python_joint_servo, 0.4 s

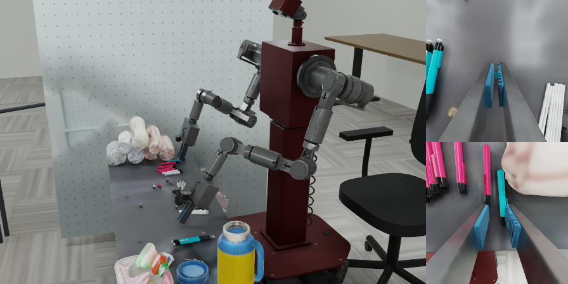R joints 115 -90 61 98 1 -104 -144, 380 -317 30, 32 -4 -95, -13 -99 0, 22. L joints -110 -87 138 -88 8 77 -49, 538 239 29, 55 0 -84, -1 -100 0, 5. Camera 945 1682 855, -32 -88 -34, -94 34 0
right.servo_j([2.007, -1.572, 1.062, 1.705, 0.019, -1.823, -2.507])
right.gripper.move(0.022)
left.servo_j([-1.914, -1.523, 2.411, -1.530, 0.143, 1.337, -0.857])
left.gripper.move(0.005)

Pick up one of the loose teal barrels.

right.servo_j([2.051, -1.539, 1.097, 1.662, 0.119, -1.835, -2.599])
right.gripper.move(0.021)
left.servo_j([-1.905, -1.522, 2.410, -1.517, 0.151, 1.312, -0.862])
left.gripper.move(0.000)
